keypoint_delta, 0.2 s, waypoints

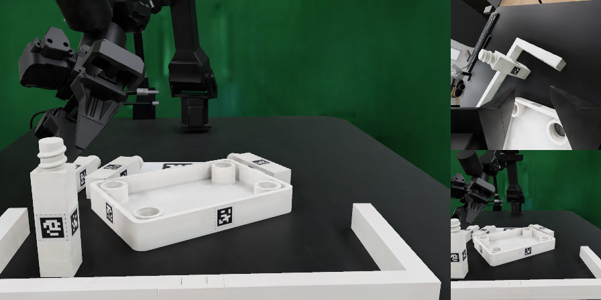R -166 145 524, -4 62 -79, -59 62 52, 46. Camera 230, 0 26 96, 100 -1 0

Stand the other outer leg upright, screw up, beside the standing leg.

R496490517472519510529522527
